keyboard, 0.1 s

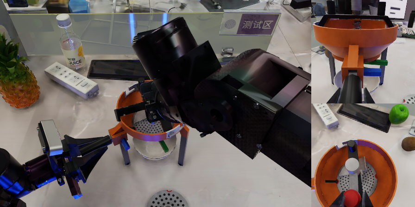R 9 341 308, -21 69 69, 95 -3 32, 17. L -117 477 292, 87 -4 49, 49 0 -87, 20. Camera 604, 0 76 65, 100 0 0

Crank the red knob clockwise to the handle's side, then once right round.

R> a7 x17 L> x20
